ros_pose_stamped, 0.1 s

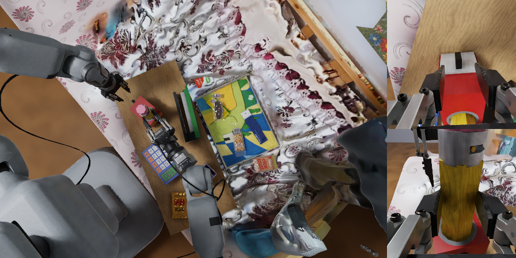R 365 152 254, 3 96 -26, 100 -3 0, 36. L 340 267 198, 7 -30 -95, 98 21 0, 34. Camera 438 -45 1390, 2 5 -100, 78 -63 -1
right_pose: {position: {x: 0.3647, y: 0.1520, z: 0.2539}, orientation: {x: -0.569, y: -0.554, z: -0.437, w: 0.423}}
right_gripper: {position: 0.0361}
left_pose: {position: {x: 0.3404, y: 0.2670, z: 0.1982}, orientation: {x: 0.620, y: 0.769, z: -0.098, w: 0.124}}
left_gripper: {position: 0.0337}

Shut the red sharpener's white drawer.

right_pose: {position: {x: 0.3636, y: 0.1517, z: 0.2552}, orientation: {x: -0.568, y: -0.555, z: -0.437, w: 0.422}}
right_gripper: {position: 0.0556}
left_gripper: {position: 0.0336}
